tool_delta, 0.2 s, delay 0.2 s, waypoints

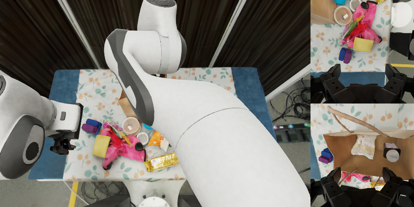R -66 600 324, -22 97 -12, 98 22 2, 79. L -283 580 136, 1 100 2, 0 2 -100, 85. Camera 896, -2 92 38, 100 3 0

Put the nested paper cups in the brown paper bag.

R465542494501500500505
